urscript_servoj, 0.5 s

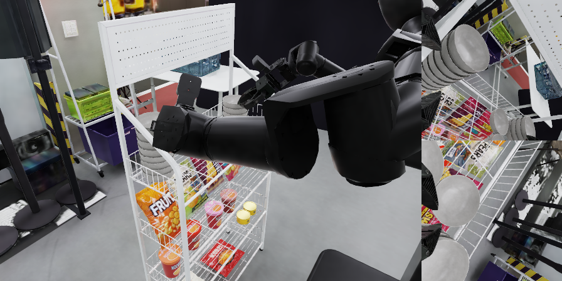R joints -25 -25 24 -108 -9 70 19, 599 -165 148, 67 29 -68, 55 -81 20, 33. L joints -9 89 -30 -101 53 -5 -26, 528 343 257, 67 -59 -45, -74 -60 -31, 60. Camera 7 872 643, 51 -70 -50, -81 -59 0
servoj([-0.4316, -0.4418, 0.4161, -1.8848, -0.1595, 1.2257, 0.3353]) # right
rq_move(162) # right
servoj([-0.1627, 1.5551, -0.5239, -1.7707, 0.9334, -0.0948, -0.4609]) # left
rq_move(84) # left

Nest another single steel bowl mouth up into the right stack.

servoj([-0.1843, -0.2904, 0.5144, -2.0440, -0.0856, 1.2445, 0.1155]) # right
rq_move(159) # right
